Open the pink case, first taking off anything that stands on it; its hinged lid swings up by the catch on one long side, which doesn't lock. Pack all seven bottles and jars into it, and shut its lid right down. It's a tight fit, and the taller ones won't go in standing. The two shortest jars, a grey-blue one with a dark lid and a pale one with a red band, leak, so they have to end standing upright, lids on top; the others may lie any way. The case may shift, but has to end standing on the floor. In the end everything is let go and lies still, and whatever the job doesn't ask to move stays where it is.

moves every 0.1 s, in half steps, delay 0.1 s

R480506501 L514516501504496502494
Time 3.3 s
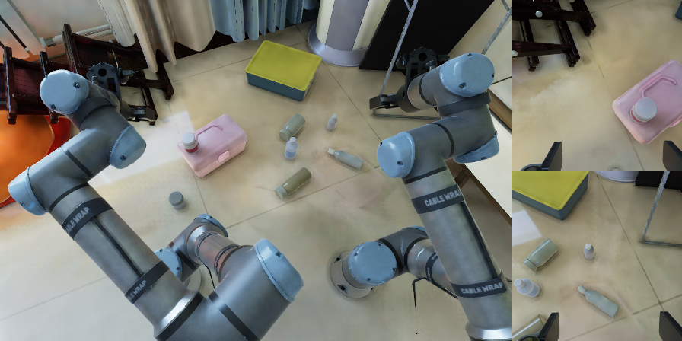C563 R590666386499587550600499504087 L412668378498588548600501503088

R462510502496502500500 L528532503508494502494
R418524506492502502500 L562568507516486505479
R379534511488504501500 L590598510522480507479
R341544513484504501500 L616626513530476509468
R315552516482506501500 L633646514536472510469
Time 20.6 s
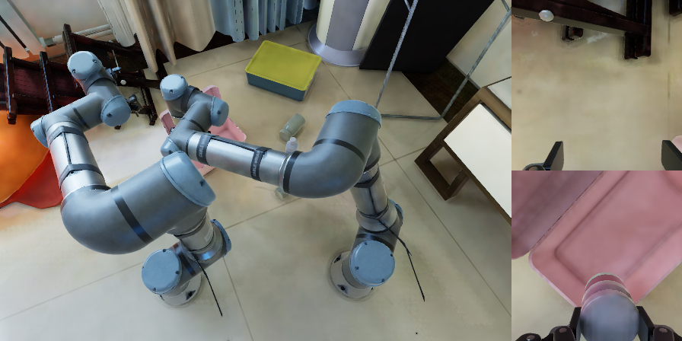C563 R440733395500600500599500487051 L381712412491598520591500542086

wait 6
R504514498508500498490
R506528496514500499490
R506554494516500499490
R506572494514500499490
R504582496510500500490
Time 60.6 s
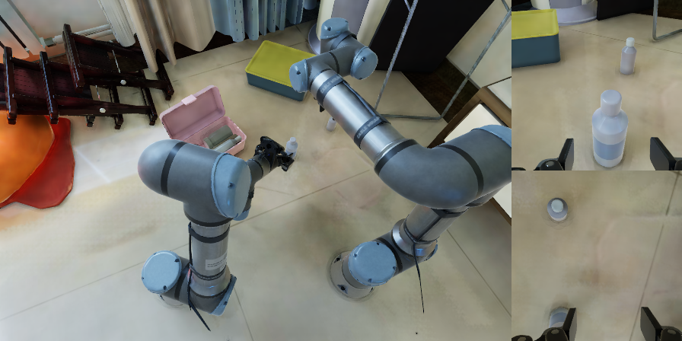C563 R562713416513598483560479423060 L524742399552553567579500438070

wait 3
L510510508
L519522519
L534540536
L548554550
L550558554
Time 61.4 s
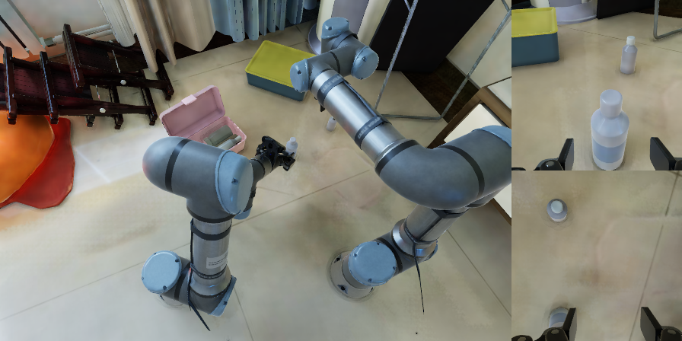C563 R562713416513598483560479423060 L527745401552553567579500438070

L548558554
L540548546
L532540538
L521526525500500500460
L513516515500500500460
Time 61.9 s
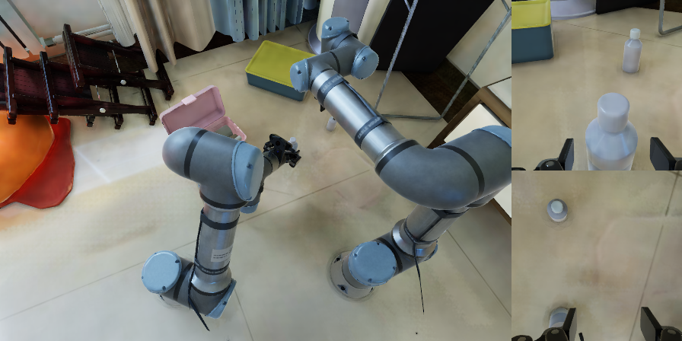C563 R562713416513598483560479423060 L533753409552553567579500438070

L506506506500500500460
hold
L500500500500500500460
L500500500500500500460
L500500500500500500460
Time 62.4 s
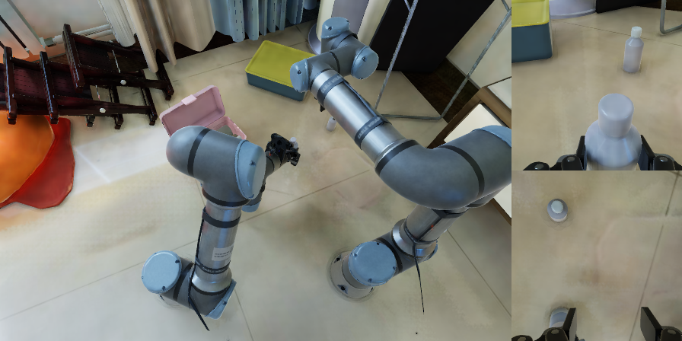C563 R562713416513598483560479423060 L534754409552553567579500438046

L500500500500500500460
L500482500
L500464500
L498426500494500508490
L494392500489500514490
L456388506475502531490
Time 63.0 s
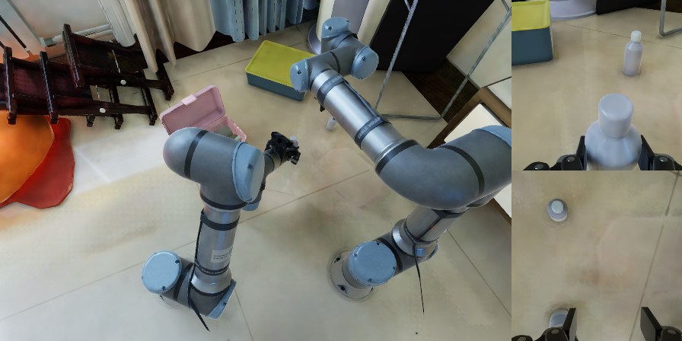C563 R562713416513598483560479423060 L534749410551555566579501438046

L419390512462502546490
L369412518447504564490
L331430524439506575490
L303444525428508581490
L283450526422510587490
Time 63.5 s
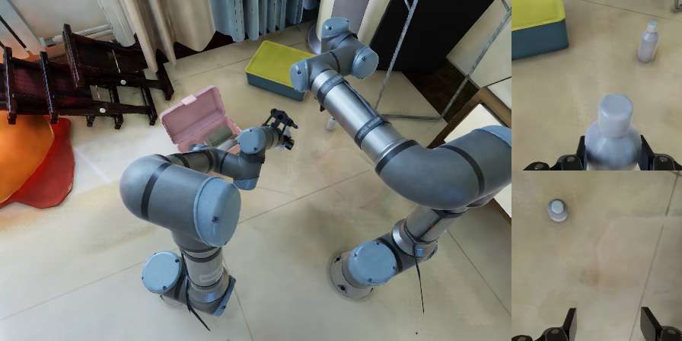C563 R562713416513598483560479423060 L520736413534579551577508436046

L267450525414512590490
L255448527408514592490
L249446527404516592490
L245444526400516592490
L261454523402516586490
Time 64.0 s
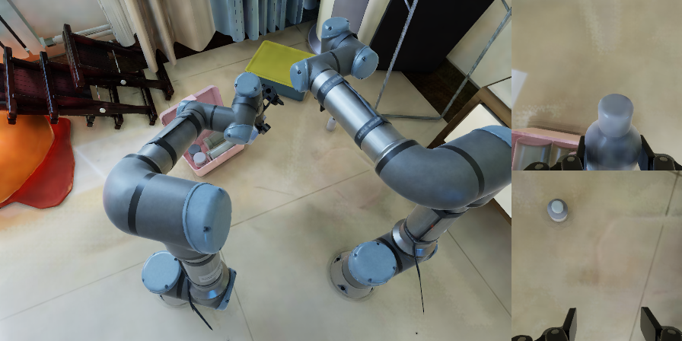C563 R562713416513598483560479423060 L490732418498599515569512429046

L281462520406514578490
L331488514421512562490
L377514510436508549490
L426530507454506534490
L456538504467504523490
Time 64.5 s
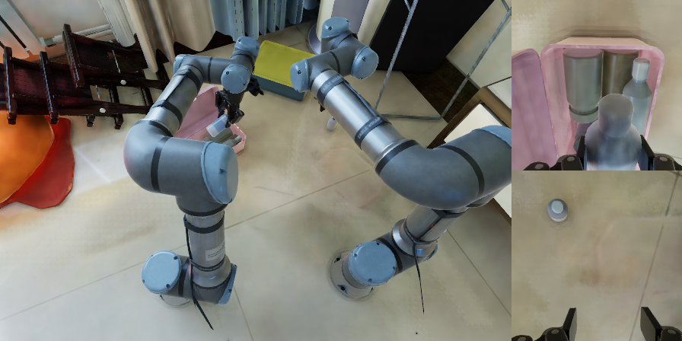C563 R562713416513598483560479423060 L463730421464590475562503422046

L476530503479502513490
L488520501490502508490
L494512502494500504490
L496506500
hold
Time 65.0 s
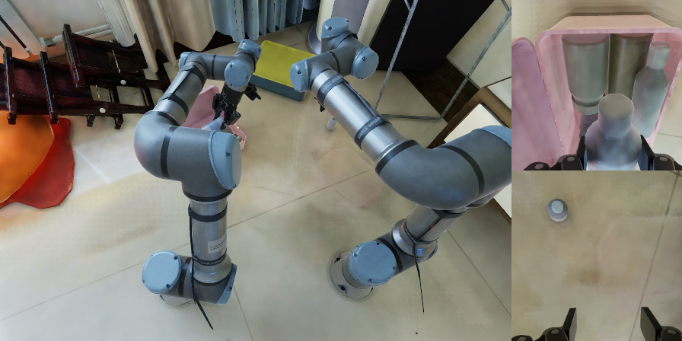C563 R562713416513598483560479423060 L460733421459585468561500421046

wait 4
L500516502502500498490
L500534502
L500552502504500496490
L500568500504500496490
L500566498
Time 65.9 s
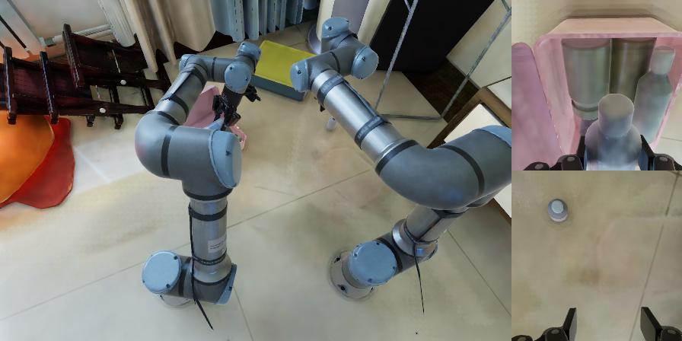C563 R562713416513598483560479423060 L460738421459586468561500421046

L500562498
L500554498
L500546498
L500534498500500498514
L500522498500500498508
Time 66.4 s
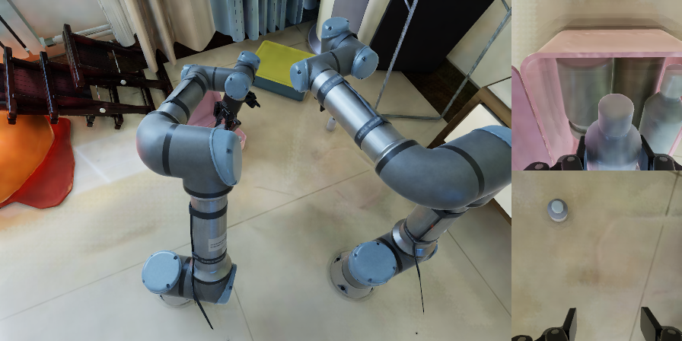C563 R562713416513598483560479423060 L460746421460586469561500421046

L500512498500500498508
L500506498500500500508
L500504500500500500505
hold
hold
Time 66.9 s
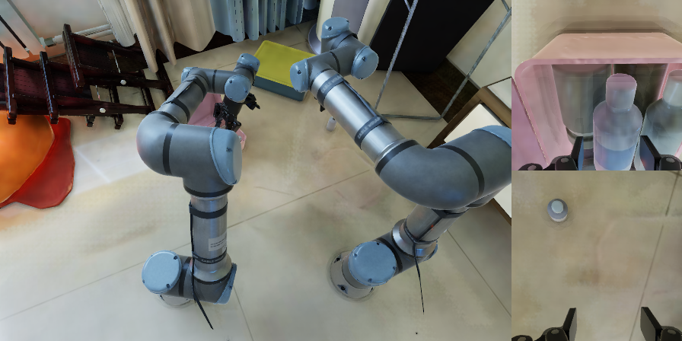C563 R562713416513598483560479423060 L460747421460587469561500421054

hold
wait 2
L500482500
L500464500
L500426500498504498500
L500390500498508496500
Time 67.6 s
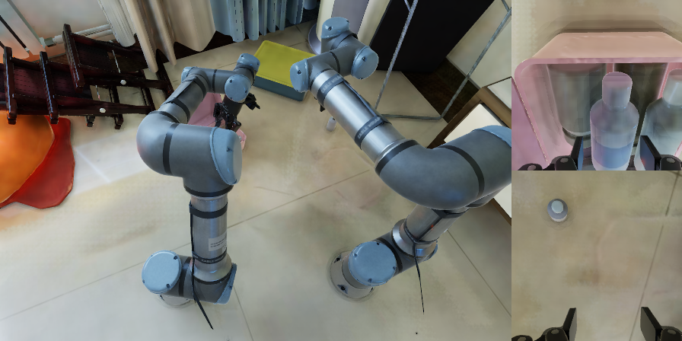C563 R562713416513598483560479423060 L460746421460586469561500421054

L500350500498512492500
L500320500498516490500
R502510508502504490500 L500300500499518488500
R501522516505508480500 L500288500499520488500
R504548534514516459500 L490298504497526484500
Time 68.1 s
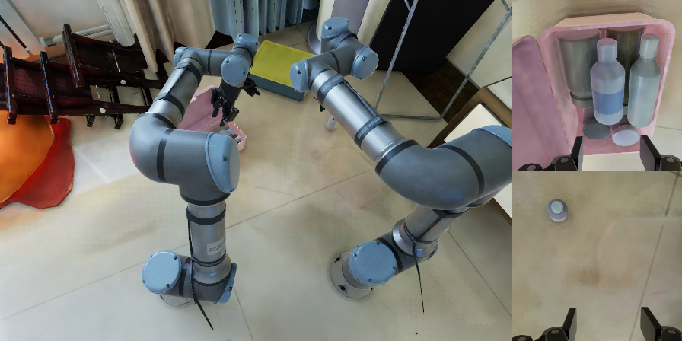C563 R562713417515598484559478422060 L460722421462588471555496417054

R506572548521524439500 L482310509497534482500
R507596564534530419500 L455348524495550472489
R509610576542534406500 L434382537494566466489
R508620584553534398500 L399434555494590456478
R508622590559532395500 L375474572494610450478
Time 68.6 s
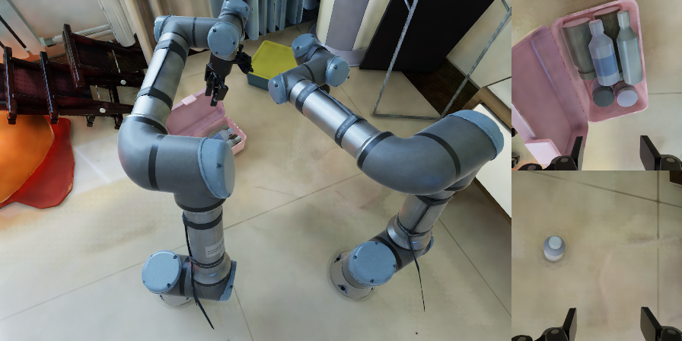C563 R564726425548587492537471412060 L454699425468592476532487406045

R506618586563526401500 L352508585498626448475
R504612584562520407500 L338532593500638448476
R501596574558514421500 L336542595506640454476
R499584564553508432500 L334546595510642458478
R498566550542504448500 L348544587512630464482
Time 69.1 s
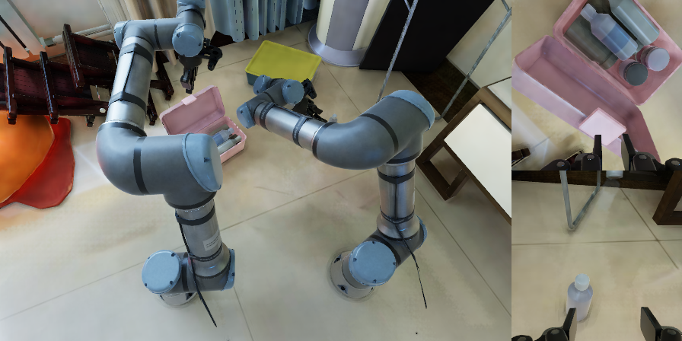C563 R565743437584554505514488402060 L434701437482598491469486406019

R498550540534502460500 L360540580515620471484
R499532526521500475500 L387530563513598477490
R497520516513500485500 L414526548513574485491
R498510510506500492500 L445518532508548490500
R498504506 L467510519504528494500
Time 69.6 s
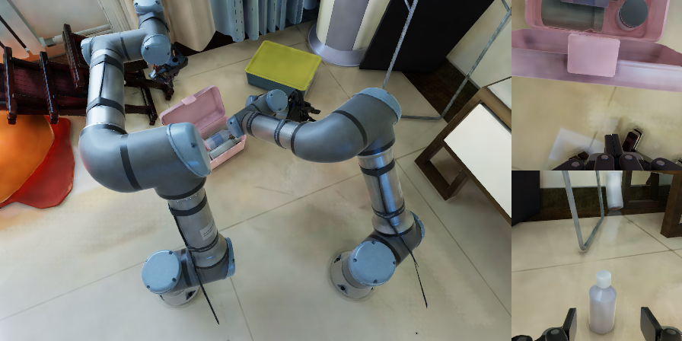C563 R565749441592538510512499401060 L416706447494600504425498434001

R498502504 L484506509502514496500
L492502504500506498500
hold
hold
hold
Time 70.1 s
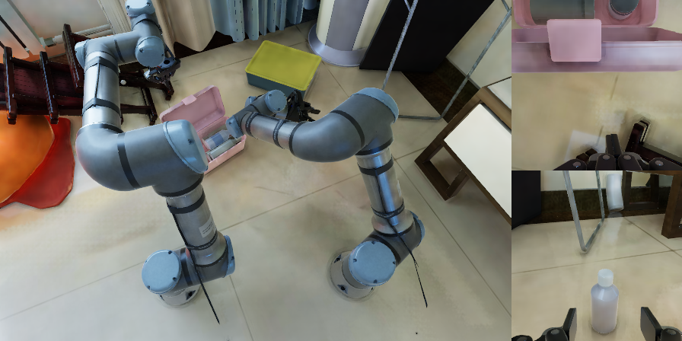C563 R565750442592537510512499401060 L414707448496600505421500438001

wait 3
R514508501
R530518501
R556532505
R578546508
R584548508
R582548508
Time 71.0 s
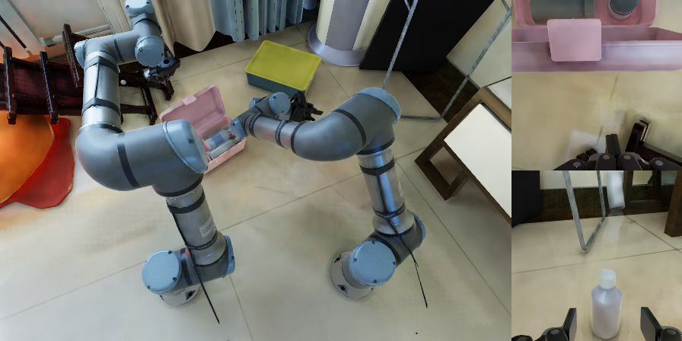C563 R571753443592538511512500401060 L414707448496600505421500439001

R570540505
R558534505
R540522502500500500460
R524514501500500500460
R514508501500500500460
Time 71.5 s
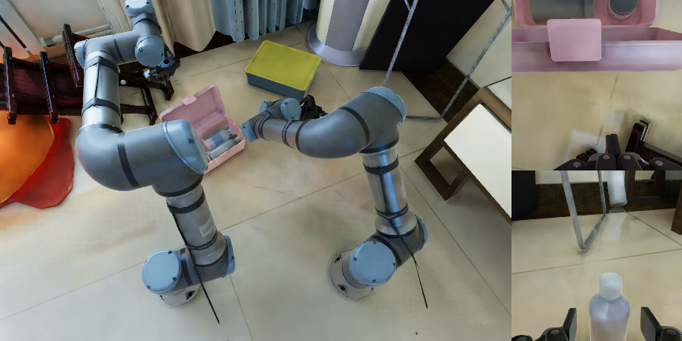C563 R580758444592538511512500401060 L414707448496600505421500439001

R506504498
R504502498500500500460
R504502498500500500464
R504502498500500500464
R502502498500500500464
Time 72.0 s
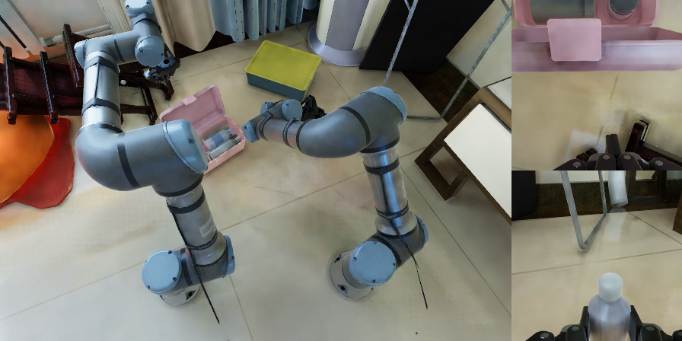C563 R580759444592537511512500401036 L414707448496600505421500439001

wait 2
R502502496
R502502496
R502484496
R502466496
R502456498501502516490
R502450500503502532490
R500466500505502562490
R502484500508504586490
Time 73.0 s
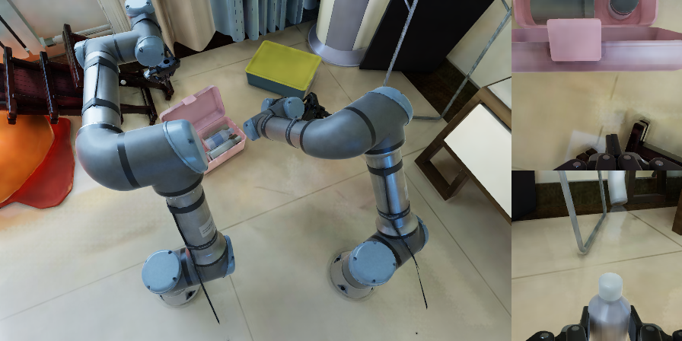C563 R580754443589545511511501401036 L414707448496600505421500439001

R500498500509504605490
R498506502511506615490
R494508504509508621490
R492508506506508622490
R492506506504510624490
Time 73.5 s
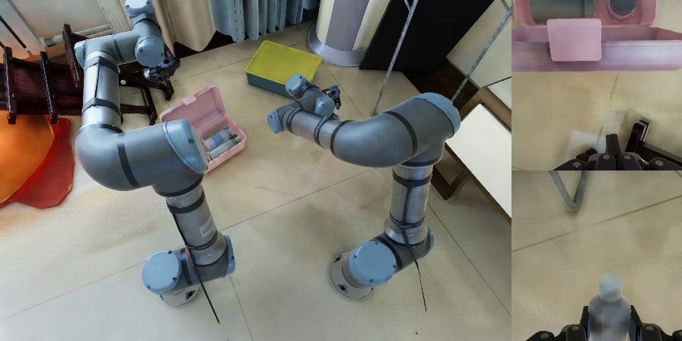C563 R580756443552585509503509400036 L414707448496600505421500439001

R492504506502512624490
R492500504501512618490
R494498504497514612490
R494496504496512598490
R496496502494510586490
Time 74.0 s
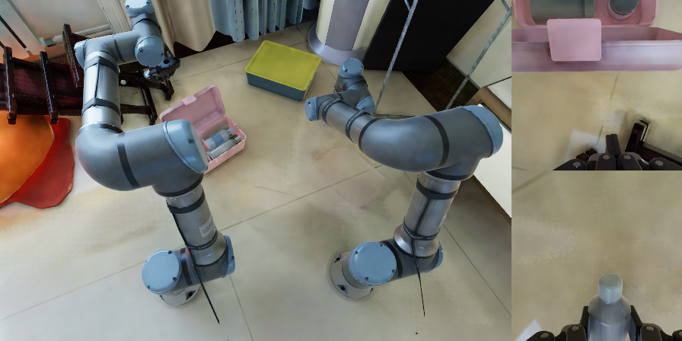C563 R579758443493600507491506401036 L414707448496600505421500439001

R498496504495508566490
R500496502496506550490
R502498502499504532490
R502498502499502520490
R502498502500502510490
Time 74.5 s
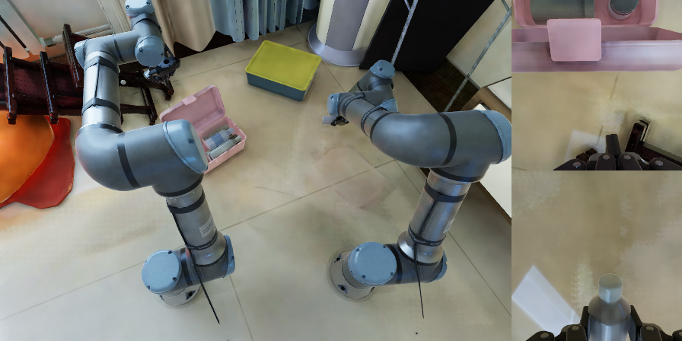C563 R578757443465594505486500401036 L414707448496600505421500439001

hold
hold
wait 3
R502518498
R502534498
R502546500
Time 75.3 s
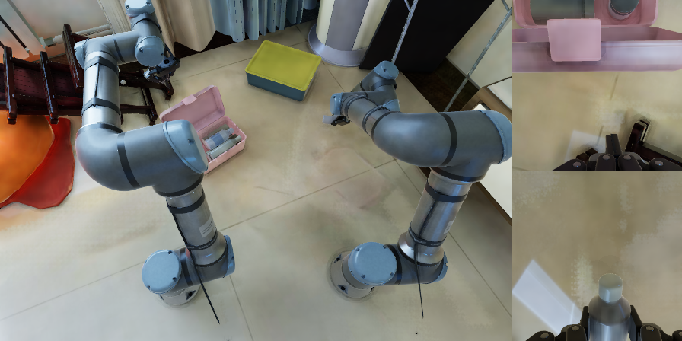C563 R579758444463593505485500401036 L414707448496600505421500439001

R500554498
R500552498
R500548498
R500534498500500500514
R500522498500500500508
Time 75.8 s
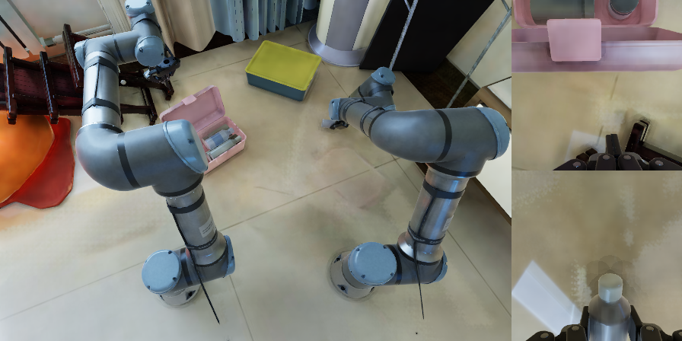C563 R579765443463593505485500401036 L414707448496600505421500439001

R500512500500500500508
R500506500500500500508
R500504500
hold
hold
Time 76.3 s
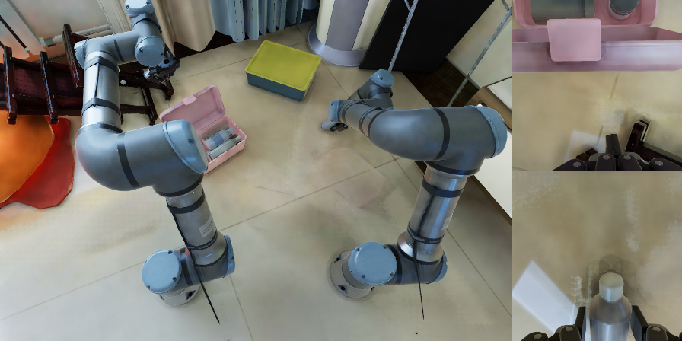C563 R579767444463593505485500401043 L414707448496600505421500439001

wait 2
R500486498
R500470498
R504446496498498492500
R510422498499498486500
R528416497495498468500
R540418496494500452500
R548428494492500446500
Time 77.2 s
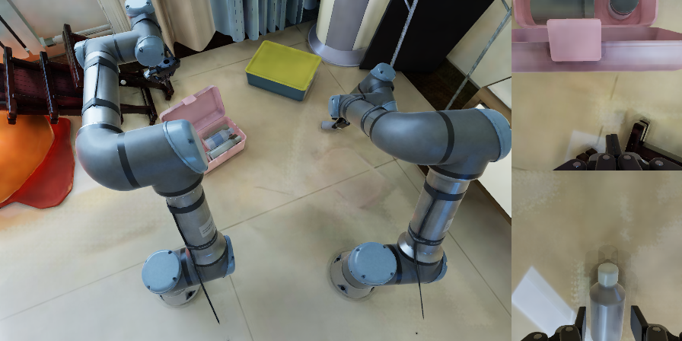C563 R581759443471596503486499401043 L414707448496600505421500439001

R550438494493500444500
R542450494494500452500
R534460496496500460500
R522470497497500474500
R512480499499500484500
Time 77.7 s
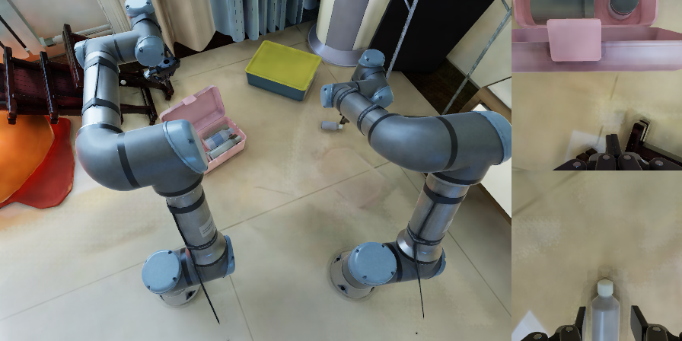C563 R588752442496600500485499401043 L414707448496600505421500439001

R506486500500498492500
R502490500
R500492502
R498492502
R498494502
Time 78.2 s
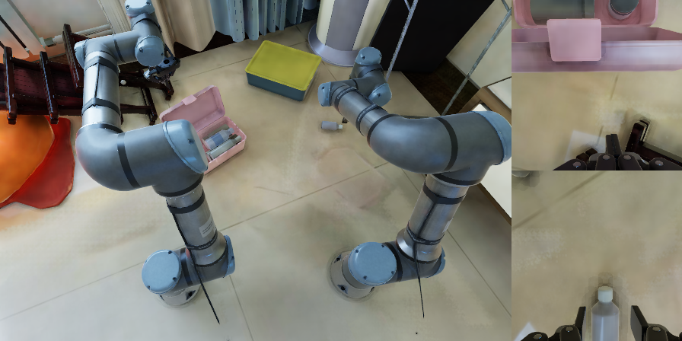C563 R589751442500600500486500401043 L414707448496600505421500439001

R498494502
R498510500
R498526500
R498554500
R498580498
R498586498
R498586498
R498572498
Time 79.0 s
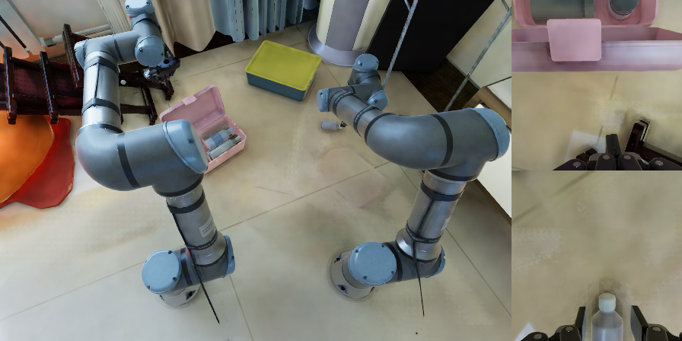C563 R589760442500600500486500401043 L414707448496600505421500439001

R498560498
R498538498500500500460
R498522500500500500460
R498510500500500500460
hold
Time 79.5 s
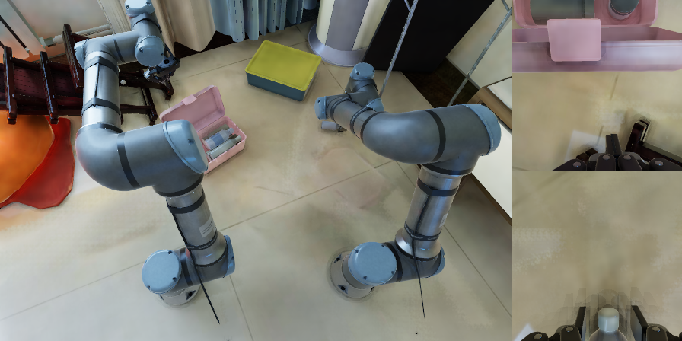C563 R589767442500600500486500401028 L414707448496600505421500439001

R498500500500500500472
R498500500500500500481
R498500498500500500481
R498500498500500500481
R500480498
R500460498
R466444496502492502490
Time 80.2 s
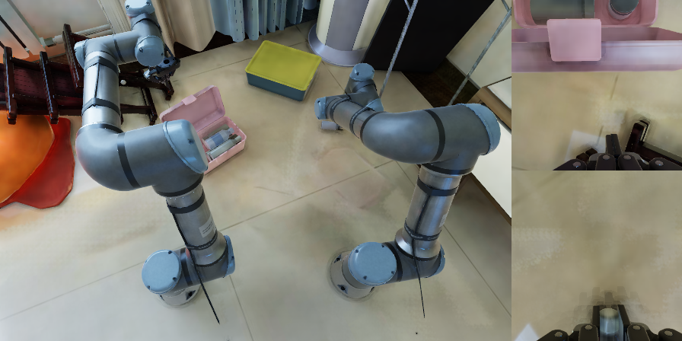C563 R588766441500600500486500401019 L414707448496600505421500439001

R432430501506486504490
R378432498510476506490
R336438497514470509490
R306444493516464509490
R290448492518462511490
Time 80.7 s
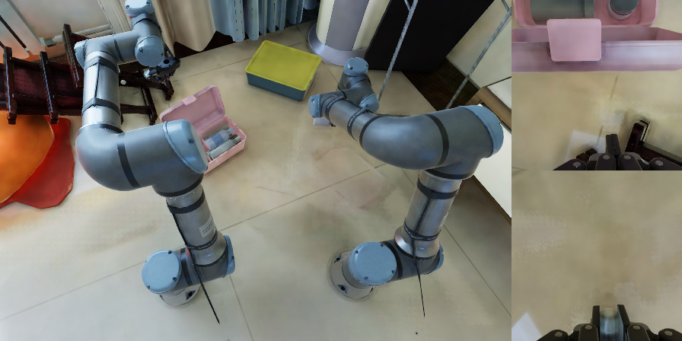C563 R573757441497600504495503400019 L414707448496600505421500439001

R280450492520460511490
R276452492520460511490
R274452492522458509490
R274452492522458509490
R274452492524458507490
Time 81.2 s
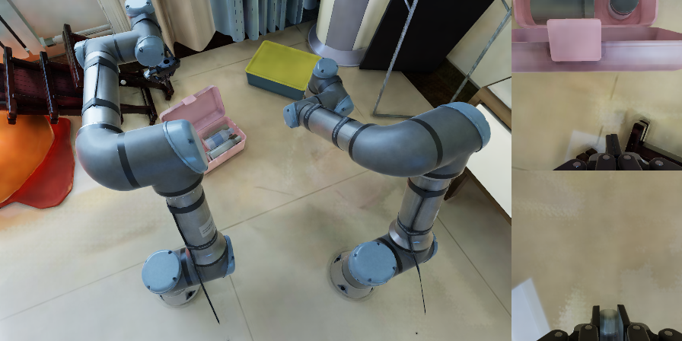C563 R540751440490599512516513402019 L414707448496600505421500439001

R274452492524460507490
R272450492524460507490
R272450492524460505490
R272454492524460505490
R272456492524460503490
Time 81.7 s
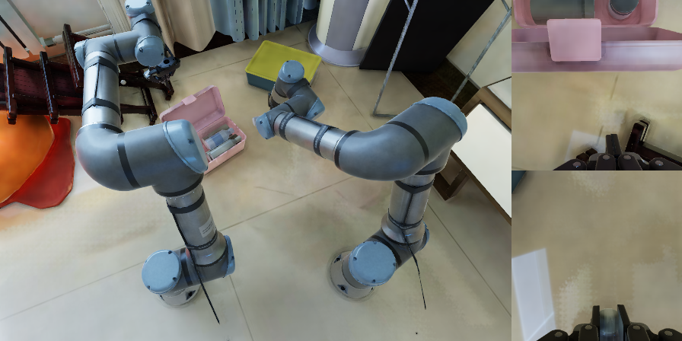C563 R506744439484596521535526410019 L414707448496600505421500439001

R280456492524462503490
R288458492524464503490
R314462494522468503490
R336466495520472503490
R372472496516478501490
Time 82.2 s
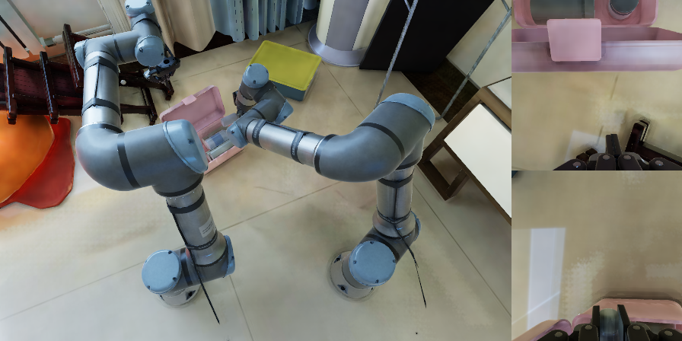C563 R475738438478593529550536422019 L414707448496600505421500439001

R402478498512482501490
R436486497508488500490
R462490498506492500490
R480494499
R490496502
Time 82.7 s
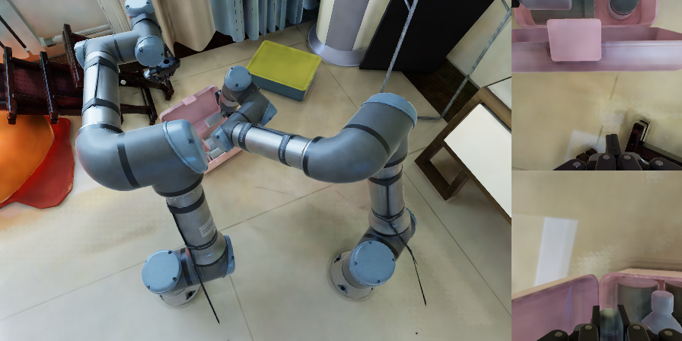C563 R464736437475592531556540427019 L414707448496600505421500439001

R494496502
R496496502
R498496502
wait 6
R498518500
R494536500
R494558502
